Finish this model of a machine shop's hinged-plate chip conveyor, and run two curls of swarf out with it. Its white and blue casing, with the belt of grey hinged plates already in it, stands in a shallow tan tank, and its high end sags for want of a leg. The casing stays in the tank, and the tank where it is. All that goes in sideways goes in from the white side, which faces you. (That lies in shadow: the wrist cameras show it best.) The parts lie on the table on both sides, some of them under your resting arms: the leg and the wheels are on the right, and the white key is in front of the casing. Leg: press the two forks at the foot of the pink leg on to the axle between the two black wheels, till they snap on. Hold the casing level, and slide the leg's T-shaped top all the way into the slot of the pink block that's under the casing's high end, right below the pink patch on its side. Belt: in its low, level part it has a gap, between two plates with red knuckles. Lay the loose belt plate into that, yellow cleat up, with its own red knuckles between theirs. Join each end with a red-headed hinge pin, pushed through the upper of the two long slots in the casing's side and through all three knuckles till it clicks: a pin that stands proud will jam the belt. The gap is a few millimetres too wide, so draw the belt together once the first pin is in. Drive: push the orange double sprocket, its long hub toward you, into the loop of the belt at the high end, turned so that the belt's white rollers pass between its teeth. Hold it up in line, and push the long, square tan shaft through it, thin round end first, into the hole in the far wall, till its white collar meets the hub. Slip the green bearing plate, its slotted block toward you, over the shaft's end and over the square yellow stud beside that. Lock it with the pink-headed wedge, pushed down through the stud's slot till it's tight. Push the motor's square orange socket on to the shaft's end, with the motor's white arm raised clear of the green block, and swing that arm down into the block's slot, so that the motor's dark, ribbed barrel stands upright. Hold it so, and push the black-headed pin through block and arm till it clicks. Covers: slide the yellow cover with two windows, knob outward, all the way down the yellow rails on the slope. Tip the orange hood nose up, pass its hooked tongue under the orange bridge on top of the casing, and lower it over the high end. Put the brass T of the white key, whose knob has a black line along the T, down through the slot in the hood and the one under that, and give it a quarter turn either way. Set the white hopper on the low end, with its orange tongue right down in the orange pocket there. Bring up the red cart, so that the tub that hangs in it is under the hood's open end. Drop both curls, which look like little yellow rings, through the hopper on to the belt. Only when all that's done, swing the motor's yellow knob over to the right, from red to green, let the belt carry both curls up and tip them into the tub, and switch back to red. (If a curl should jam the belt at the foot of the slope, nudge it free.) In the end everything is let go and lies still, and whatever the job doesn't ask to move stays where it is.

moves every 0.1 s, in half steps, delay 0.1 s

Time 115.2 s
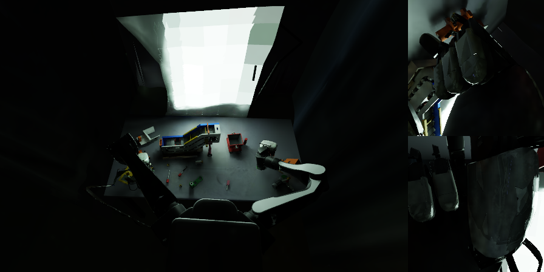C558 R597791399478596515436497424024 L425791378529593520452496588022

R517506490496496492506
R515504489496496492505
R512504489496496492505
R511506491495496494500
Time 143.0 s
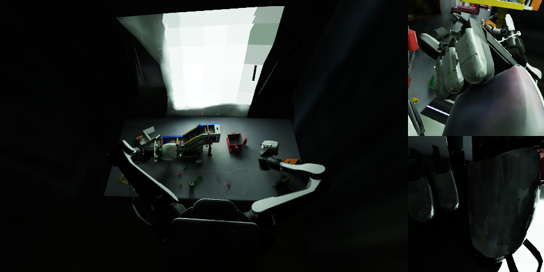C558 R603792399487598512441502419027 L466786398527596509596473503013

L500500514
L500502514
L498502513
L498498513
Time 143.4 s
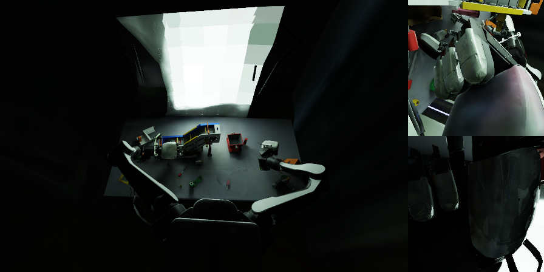C558 R603792399487598512441502419027 L466786400527596509596473503012

L498498510
L498500510
L498502510
L500502510
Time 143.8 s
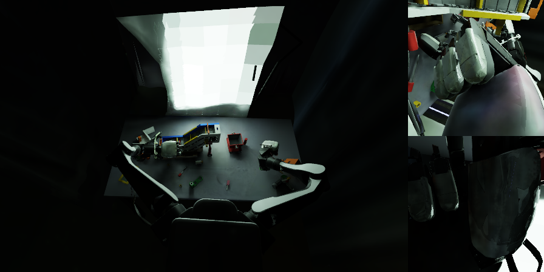C558 R603792399487598512441502419027 L466786402527596509596473503012

L501500506
hold
hold
hold
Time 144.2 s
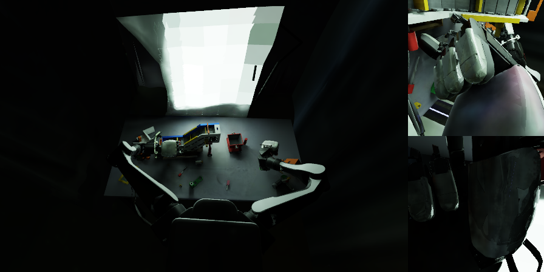C558 R603792399487598512441502419027 L466786403527596509596473502012

L499500504
L499498509
L500498507
L499500509
L499502509
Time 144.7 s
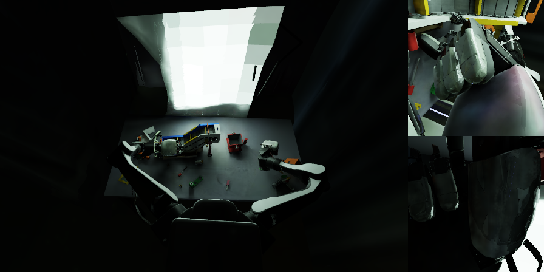C558 R603792399487598512441502419027 L466786404527596509596473502012

L499502509
L498502506
L498502506
L498502506
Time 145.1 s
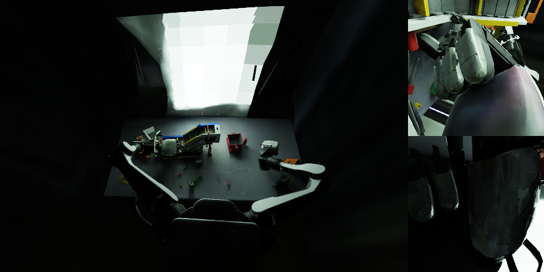C558 R603792399487598512441502419027 L466786404527596508596472502012

L498502506
L498502506
hold
hold
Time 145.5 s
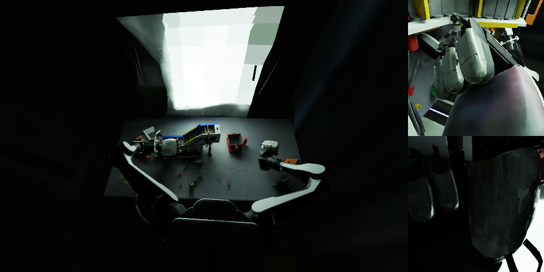C558 R603792399487598512441502419027 L466786405527596509596472502012

hold
L501500498
L505500496
L505500496
L504500498
hold
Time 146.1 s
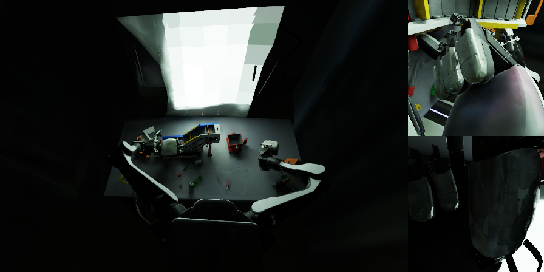C558 R603792399487598512441502419027 L466786405527596509596473503012

hold
L504500498
L504500498
hold
L507500497
L510500500
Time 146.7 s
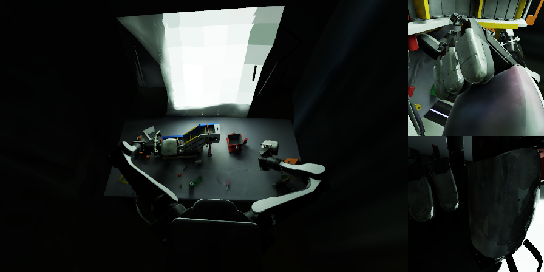C558 R603792399487598512441502419027 L466786405526596509596473503012

L510500500
L506500499
L504500498
L504500498
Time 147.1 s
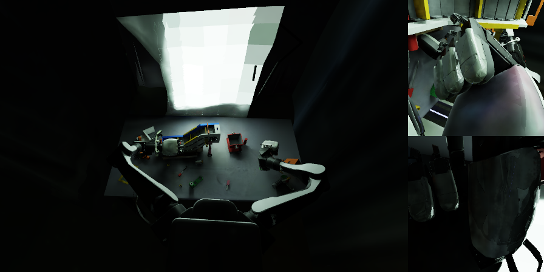C558 R603792399487598512441502419027 L467786405526596509596473503012

L504500498
L504500498
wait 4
L500500497498502499525
L497500493498502499525
L496500495500500500515
L494498498499500502510
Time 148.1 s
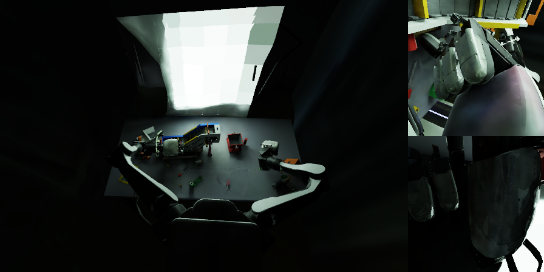C558 R603792399487598512441502419027 L468787404527596509596472503024

L490468483499500502507
L483438471500500503505
L490446452507512505505
L497470442513522509505
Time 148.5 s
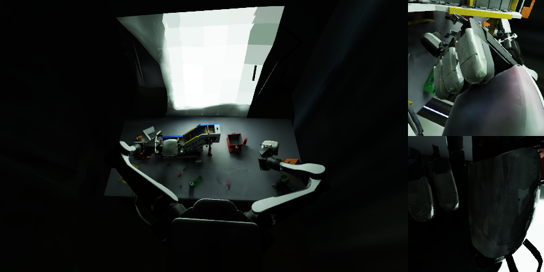C558 R603792399487598512441502419027 L467779400527596512596473500026

L508504430514530512505
L512522428514534512500
L510528429515534513500
L510530434515532513500
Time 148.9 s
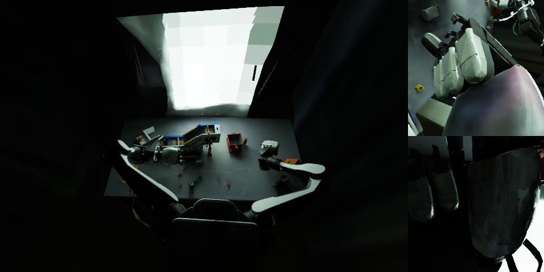C558 R603792399487598512441502419027 L470782387522596519595483476027

L507530437514530512500
L504526449510526510500
L501520457509520509500
L498512474505512503500
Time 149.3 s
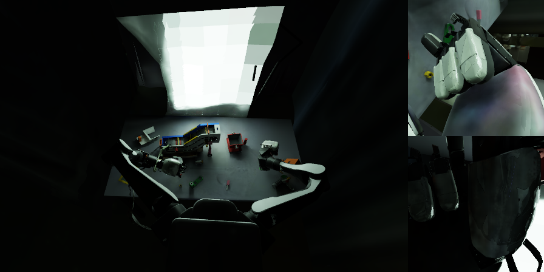C558 R603792399487598512441502419027 L472787377520595525590492457027

L498510479502510504505
L497510481504510505505
L495508482507510505500
L497508481504510505500
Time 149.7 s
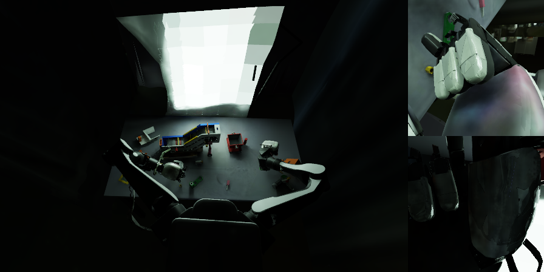C558 R603792399487598512441502419027 L472789374520594527587495451028

L496506485502506504500
L496504488502506504500
L495506489502506504500
L495506489503506502500
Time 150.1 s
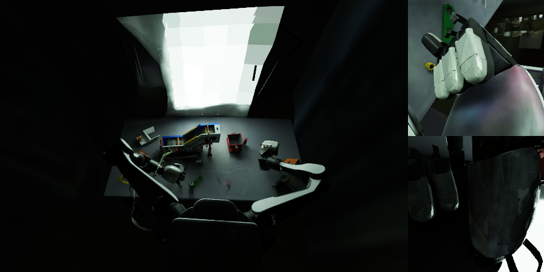C558 R603792399487598512441502419027 L473790371520594528585498447029

L495504489502506501500
L494504491
L493500495
L494500498
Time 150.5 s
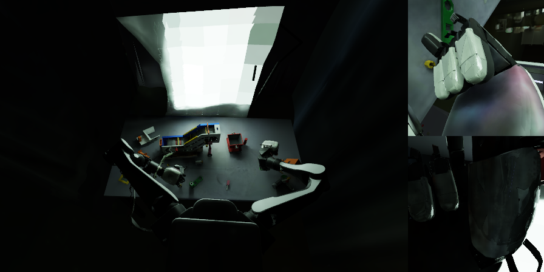C558 R603792399487598512441502419027 L473791370521594528584498445029

L493500500
L493498500
L493498500
L496500499
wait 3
L500518503
L504534505
